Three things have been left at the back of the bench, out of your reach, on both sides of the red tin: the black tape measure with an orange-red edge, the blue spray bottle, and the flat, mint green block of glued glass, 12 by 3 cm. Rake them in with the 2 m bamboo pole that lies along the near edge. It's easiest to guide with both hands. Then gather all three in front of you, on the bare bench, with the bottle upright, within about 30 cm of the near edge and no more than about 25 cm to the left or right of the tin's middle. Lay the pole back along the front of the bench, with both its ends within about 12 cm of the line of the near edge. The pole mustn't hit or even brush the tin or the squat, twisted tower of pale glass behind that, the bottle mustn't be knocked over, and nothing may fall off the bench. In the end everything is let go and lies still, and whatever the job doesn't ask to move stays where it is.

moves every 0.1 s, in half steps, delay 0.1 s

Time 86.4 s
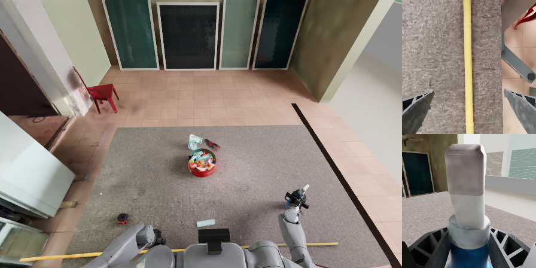C547 R677789395566511575575499434031e621753275 L447814314521598500503500400082e400708259

R501388508506498497490
R499394506
R498416504
R496440504
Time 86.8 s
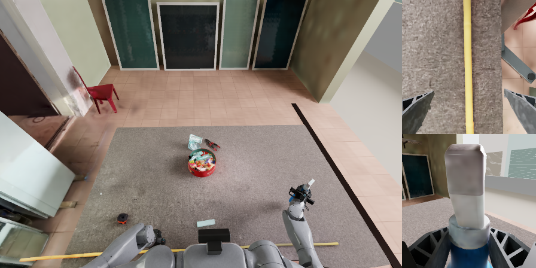C547 R678772395566511575575500434031e626747271 L447814314521598500503500400082e400708259

R498468502
R498478504
R498484504
R498484504
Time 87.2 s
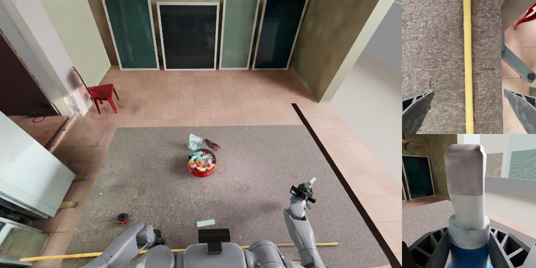C547 R677768395565510575575500434031e627745270 L447814314521598500503500400082e400708259

R500488502
R500494502
R500496502
hold
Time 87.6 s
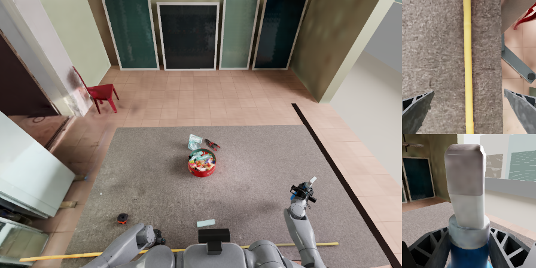C547 R677766395565509575575500434031e627745270 L447814314521598500503500400082e400708259

hold
R467508510498488496490e499498494
R378530525495462490490e498496480
R257566525491428487490e496494462
R153594492487402491490e493492448
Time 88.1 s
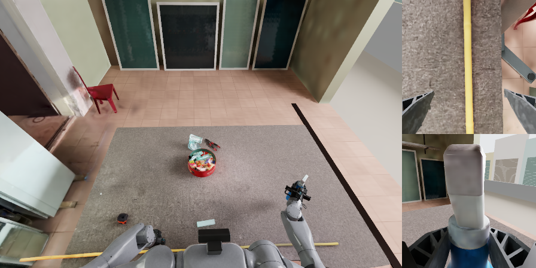C547 R660769399550506587587494451031e627744268 L447814314521598500503500400082e400708259

R276570475488440499490e494494464
R257558431490436503490e494490460
R165542376497406506490e493482448
R256536397493434513490e494486462
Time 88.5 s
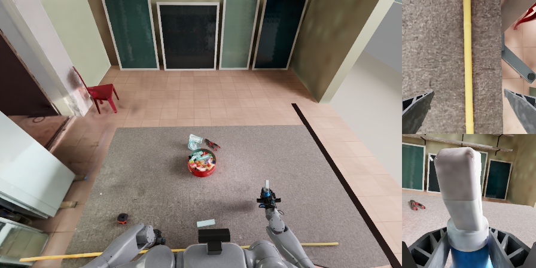C547 R600780391493510599599489508031e626742260 L447814314521598500503500400082e400708259

R313512385493450513490e494484466
R295484365499442514490e494482464
R326480377498452516490e495486470
R442492450497486506490e497492486
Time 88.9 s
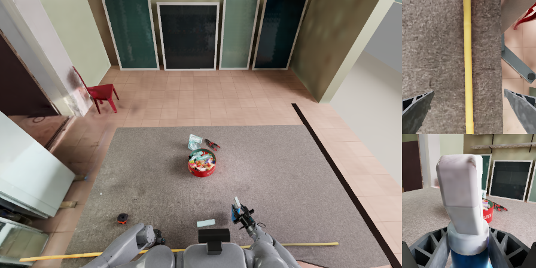C547 R554781366450509586586497550030e625739253 L447814314521598500503500400082e400708259

R491500489
hold
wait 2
R500508498
R500514498
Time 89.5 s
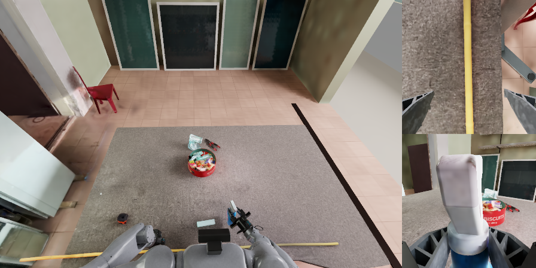C547 R550781363447509584585499553030e624738252 L447814314521598500503500400082e400708259

R500518500
R500516500
R500514500
R500514500
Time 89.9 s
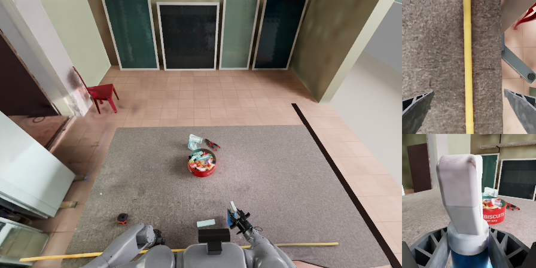C547 R550784362447510584585500553030e624740252 L447814314521598500503500400082e400708259

R500514500
R500512500
R500510500
R500510500
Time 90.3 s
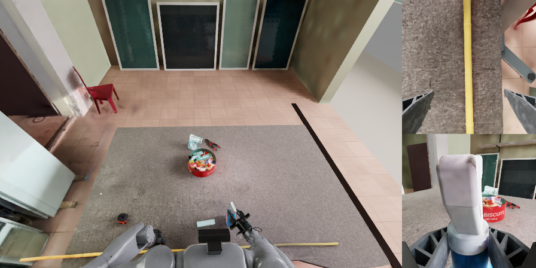C547 R550786362447510584585500553030e623742252 L447814314521598500503500400082e400708259

R500510500
R500510500
R500508500
R500510498
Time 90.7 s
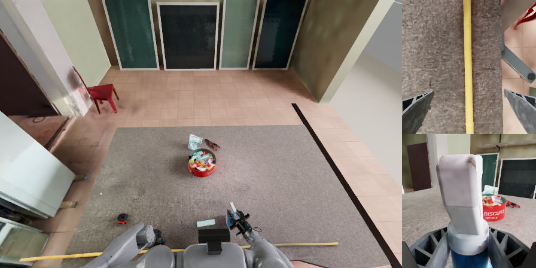C547 R551788363447510584585500553030e622743252 L447814314521598500503500400082e400708259

R498510498
R498510500
R500510500
R500510500
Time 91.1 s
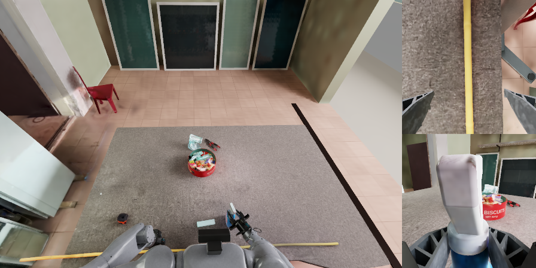C547 R550789363447509584585500553030e622743252 L447814314521598500503500400082e400708259

R500512498
R500510498
R500510498
R500510498
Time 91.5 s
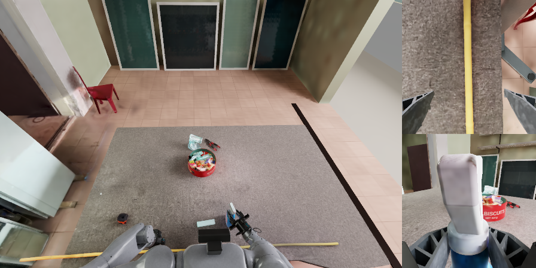C547 R550789363447508585585500553030e621744252 L447814314521598500503500400082e400708259

R502510496
R502510496
R502510496
R502510498
R500508498
R500508498498500500540
R502508498498500500540
R502504498500500500540
R500498500500500500527
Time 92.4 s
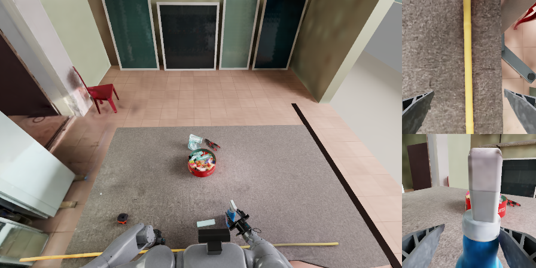C547 R550790362447509584585500553063e621744252 L447814314521598500503500400082e400708259

R500498500500500500512
hold
R500496502
hold
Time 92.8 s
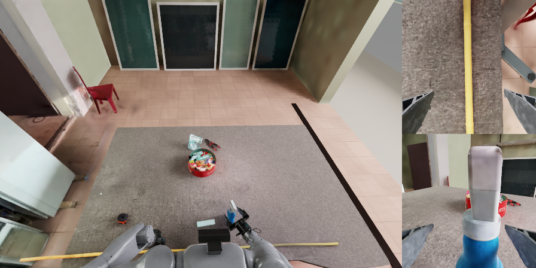C547 R550790362447509584585500553082e621743251 L447814314521598500503500400082e400708259

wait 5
R505500491e499494492
R523500465500500504500e497478470
R541502433e494456444
R557506412e493436430
R560504403e493424434
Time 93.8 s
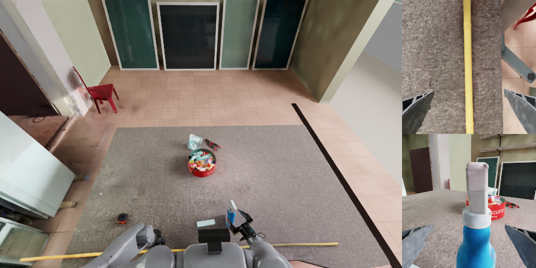C547 R556789354446506584584500554082e621739246 L447814314521598500503500400082e400708259

R551502412496502496500e494426446
R532504438495500494500e494448466
R513504470e496476484
R503502492
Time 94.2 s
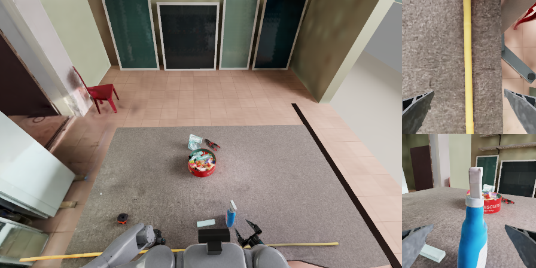C547 R564788340447508584584500554082e620727237 L447814314521598500503500400082e400708259

hold
hold
R500504498
R500504498
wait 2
L492504505e500500502
L473512515500502502500e497502512
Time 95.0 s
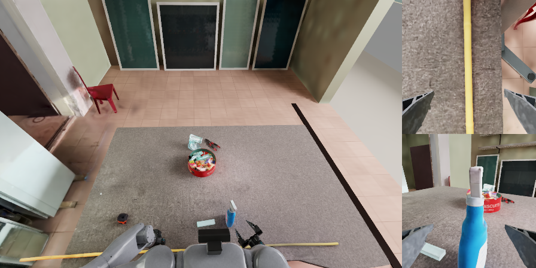C547 R565788340447509584584500554082e619726236 L446814314521598500503500400082e400708259

L447522530501504506500e495504525
L420530543499506510500e492506537
L399532557499506514500e491508547
L383530571502506516500e492508555
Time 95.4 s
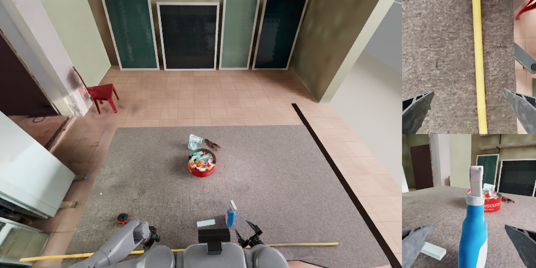C547 R565788340447509584584500554082e619726236 L434819321516599499499500400082e399709265

L372524580502508518500e494506561
L362514585500508520500e497506567
L362502587500508520500e499506566
L364490587502506520500e503504566
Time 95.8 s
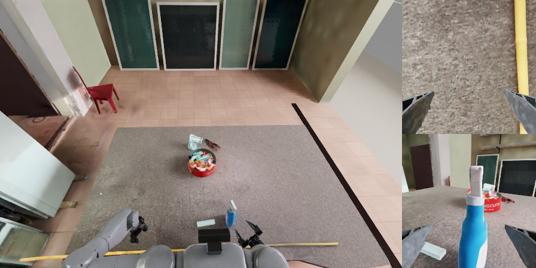C547 R565788340447509584584500554082e619727236 L408823336504600499493500400082e398710277

L372478588504506518500e505500564
L384468583504506518500e508496561
L401464571502504516500e510498553
L421466556501502512500e509498543
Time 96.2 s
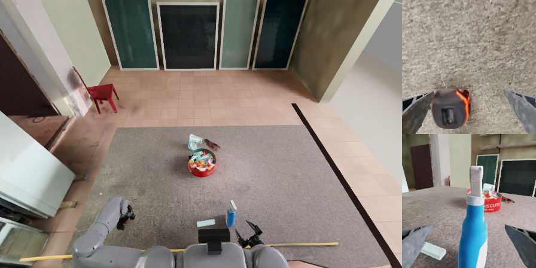C547 R565788340447509584584500554082e619727236 L383818353492600501489500401082e399710289

L442472544501502510500e508498533
L466482526501500506500e504498520
L487492511e503498506
L498498502
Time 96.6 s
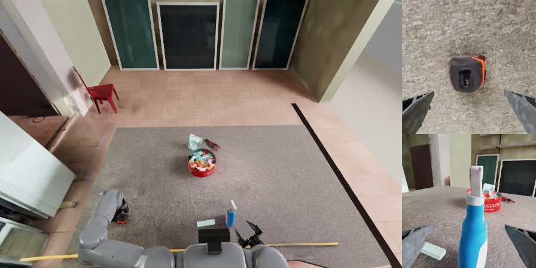C547 R565788340447509584584500554082e619727236 L373814360486599502488500401082e400710295

hold
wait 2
L500512500
L500526500
L498548498
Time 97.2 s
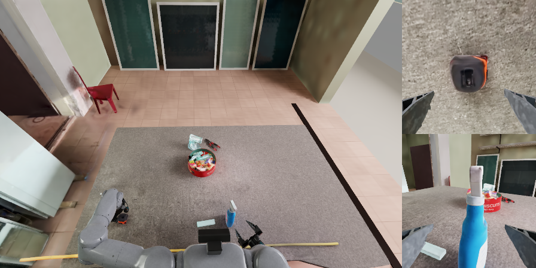C547 R565788340447509584584500554082e619727236 L373815361486599502488501401082e400710296

L498558498
L497542494
L497534494
L500534498
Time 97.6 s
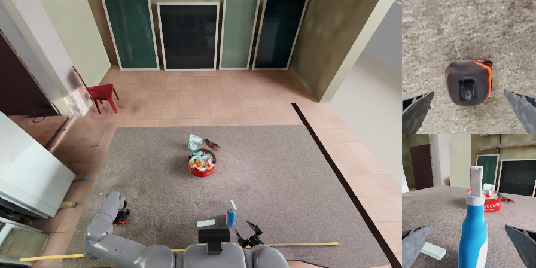C547 R565788340447509584584500554082e619727236 L373824361486599502488500401082e402713301

L500534496
L500526496
L500520496
L500518498
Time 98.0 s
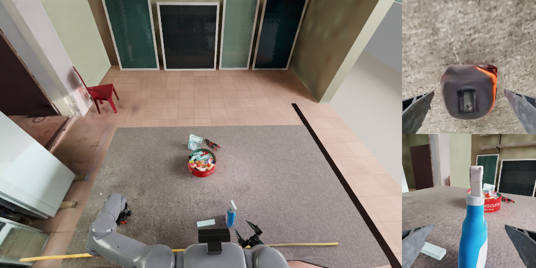C547 R565788340447509584584500554082e619727236 L373829361486599502488500401082e403715304

L500514498
L500512498
L500512498
L500514498
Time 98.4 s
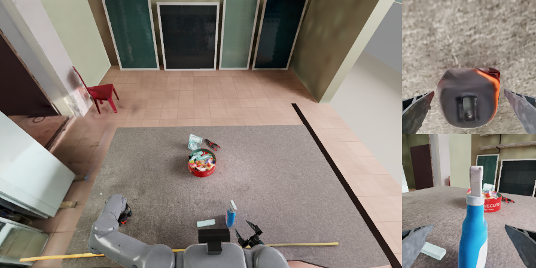C547 R565788340447509584584500554082e619727236 L373832361486599502488500401082e404717305

L498512498
L498508498
hold
hold
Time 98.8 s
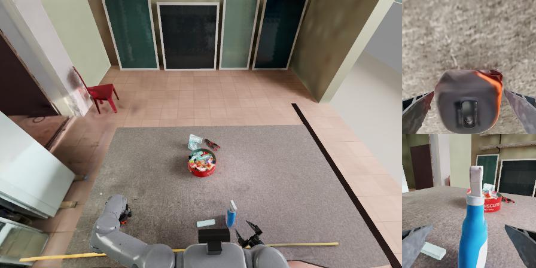C547 R565788340447509584584500554082e619727236 L373834361486599502488500401082e405718306

hold
hold
L500500500500502500460
L500500500500502500460
L500500500500500500460
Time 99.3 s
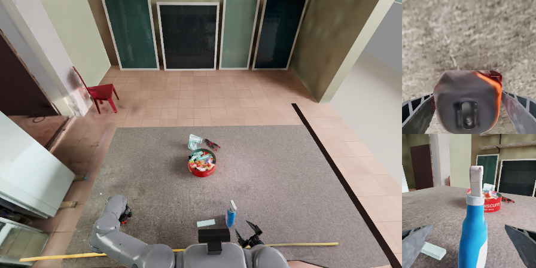C547 R565788340447509584584500554082e619727236 L373834361486599502488500401067e405718306

L500500500500500500460
L500500500500500500460
L500500500500500500460
hold
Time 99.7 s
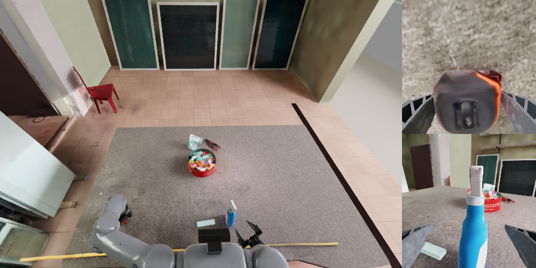C547 R565788340447509584584500554082e619727236 L373834360486599502487500401065e405717306

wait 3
L500488500
L500478500
L512462501
L526452499
L551460503502498500490
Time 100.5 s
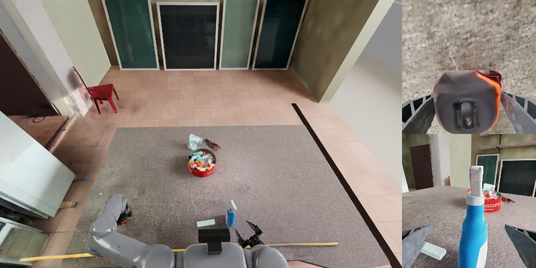C547 R565788340447509584584500554082e619727236 L375829360486599501487499401065e403715303

L564472501502496500490
L561484502
L558490500502498498490
L564494497
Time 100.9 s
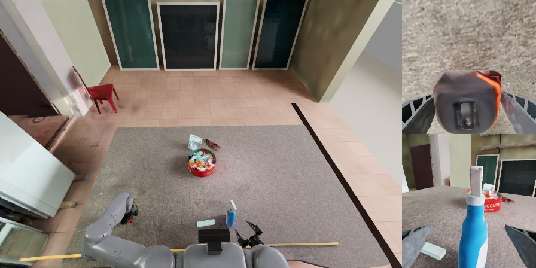C547 R565788340447509584584500554082e619727236 L387824359486599501490499400065e401712299

L574496498502498500490
L544498501
L546498499500498498490
L560498498
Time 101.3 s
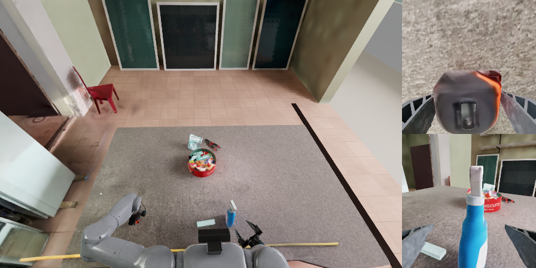C547 R565788340447509584584500554082e619727236 L398824358486599501492500400065e401711298

L578498500502498498490
L548498501
L546498499
L560498498500498500490
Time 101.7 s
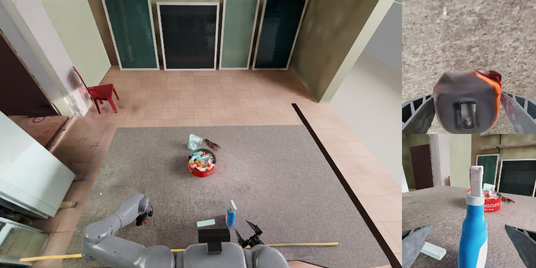C547 R565788340447509584584500554082e619727236 L409824358486599501494500400065e401711299

L578498498
L548498501
L548500499500498500490
L560500498
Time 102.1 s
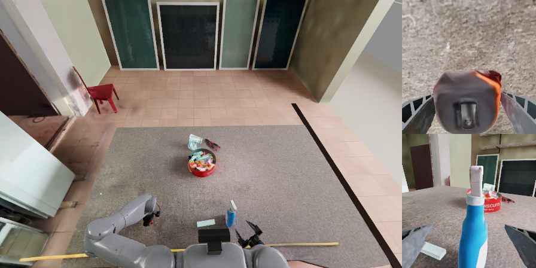C547 R565788340447509584584500554082e619727236 L420824357486599500495500400065e403712303

L580498498500500498490
L548498499
L548500501502500498490
L560500498502496500490
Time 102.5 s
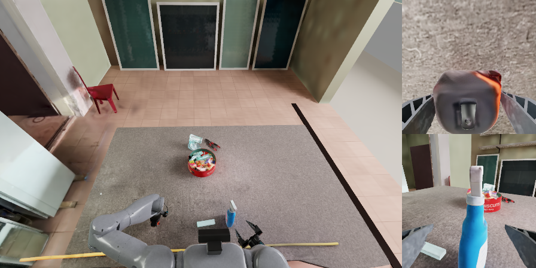C547 R565788340447509584584500554082e619727236 L432824356486599500497500400065e405713307

L578498496
L548498499
L548498499500500500490
L560500498500496500490
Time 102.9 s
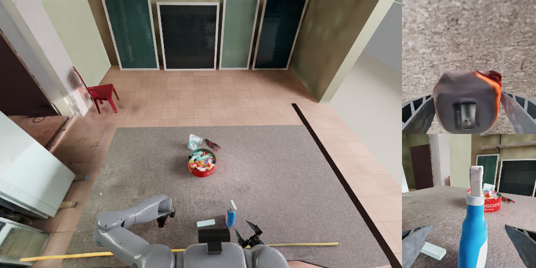C547 R565788340447509584584500554082e619727236 L443824355486599500499500400065e407715312

L580500498500498498490
L548500499
L550500499
L562500498500496500490
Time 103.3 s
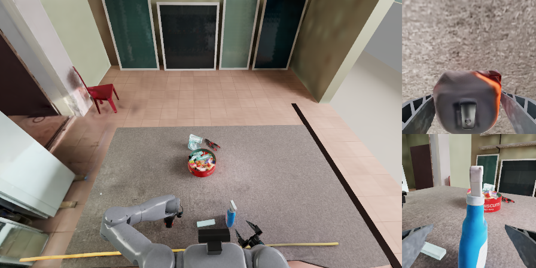C547 R565788340447509584584500554082e619727236 L454824355486599500501500400065e412718318

L576500496
L566510497
L554518498502500498490
L540518498e543476550
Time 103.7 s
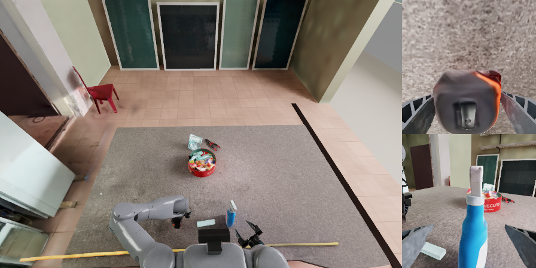C547 R565788340447509584584500554082e619727236 L468825353487599499504500400065e417721324

L521508504e532480535
L511512507
L508518503
L508518497
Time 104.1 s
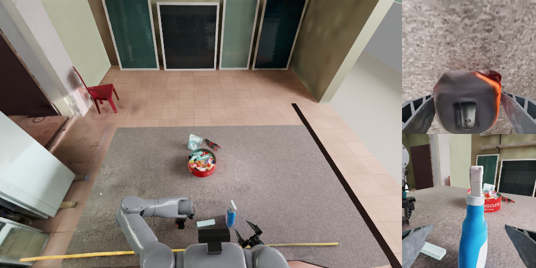C547 R565788340447509584584500554082e619727236 L472828354486599500503500400065e423718330

L508514501
L508512503e518494516
L508510501e520488518
L502506504
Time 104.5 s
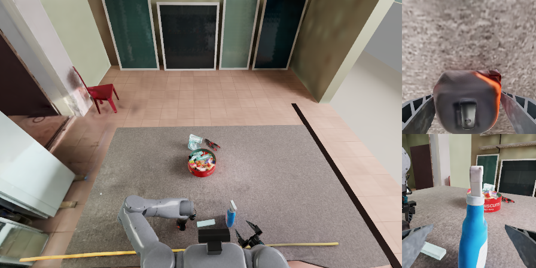C547 R565788340447509584584500554082e619727236 L474832353487599499504500400065e425720332

L502508504
L502510502
L502508500
Le513488513
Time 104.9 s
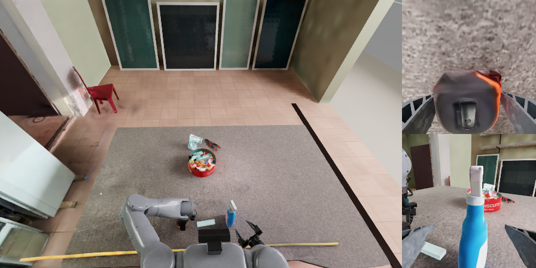C547 R565788340447509584584500554082e619727236 L474833353486599500503500400065e427719333

Le513486513
hold
hold
L500500502500498500518
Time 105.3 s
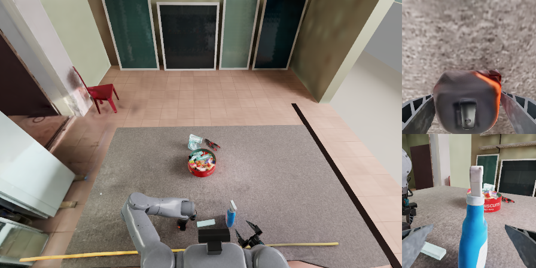C547 R565788340447509584584500554082e619727236 L474833353486599500503500400065e428718335

L500500500500498500518
L500500500500500500515
hold
hold
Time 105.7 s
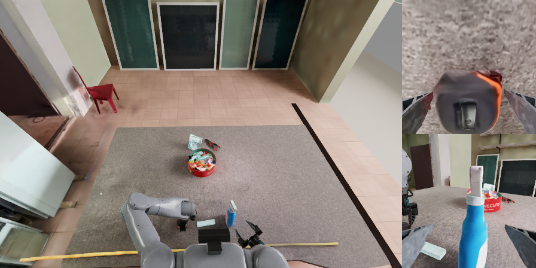C547 R565788340447509584584500554082e619727236 L474834353486599500504500400082e428718335

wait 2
L500482500
L500464500
L498430504
L498404504e490418497
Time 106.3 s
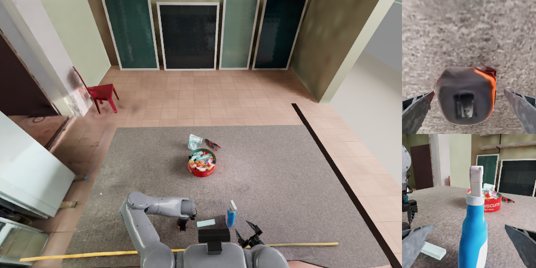C547 R565788340447509584584500554082e619727236 L474828353486599499503499400082e428714334

L499416508e498420500
L495442511
L498472504
L498492502
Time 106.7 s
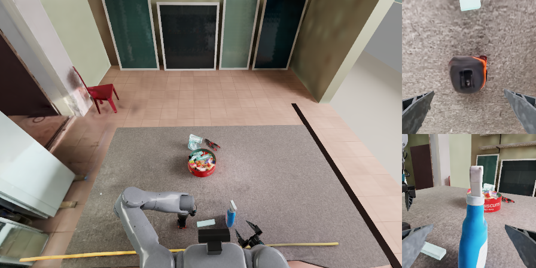C547 R565788340447509584584500554082e619727236 L474814353487599500503500400082e426702334

hold
hold
hold
hold
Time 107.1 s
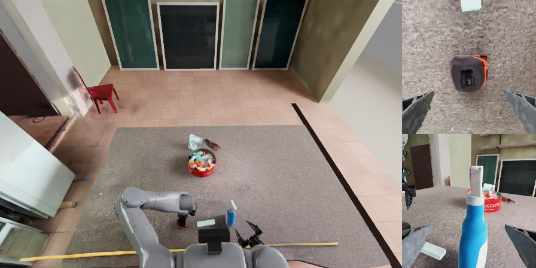C547 R565788340447509584584500554082e619727236 L475814354487599500503500400082e426702334

hold
hold
hold
hold
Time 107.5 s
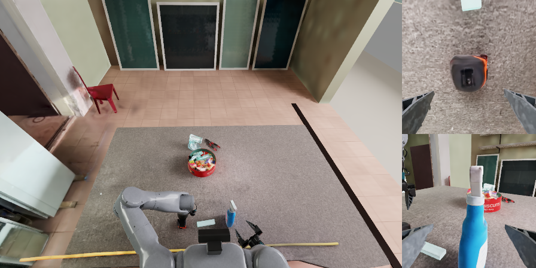C547 R565788340447509584584500554082e619727236 L474814354486599500503500400082e426702334

hold
hold
hold
hold
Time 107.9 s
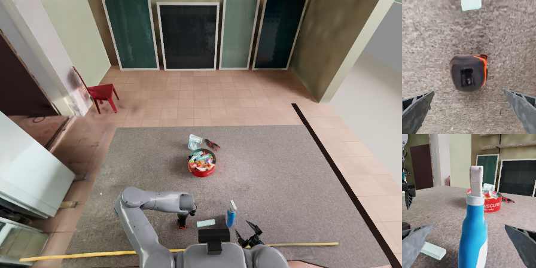C547 R565788340447509584584500554082e619727236 L474814354486599500504500400082e426702334

done
